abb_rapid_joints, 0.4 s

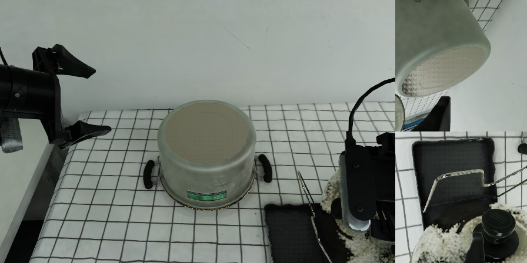R joints 32 62 -51 -5 59 -53, 222 -184 200, 39 14 -91, 92 -12 37, 65. L joints 11 81 -72 -48 62 -74, 363 212 277, 53 -55 -65, 85 29 44, 100. Camera 17 34 572, 68 3 -73, 0 -100 -4
T_ROB_R: MoveAbsJ [31.8,61.8,-50.8,-4.7,58.9,-53.1], vmax, fine, tool0;
T_ROB_R: g_MoveTo 64.5;
T_ROB_L: MoveAbsJ [11.3,80.7,-71.5,-47.9,61.8,-73.7], vmax, fine, tool0;
T_ROB_L: g_MoveTo 100.2;

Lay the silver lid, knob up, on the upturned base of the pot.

T_ROB_R: MoveAbsJ [29.7,66.6,-42.8,-5.6,47.3,-52.0], vmax, fine, tool0;
T_ROB_R: g_MoveTo 63.5;
T_ROB_L: g_MoveTo 100.4;
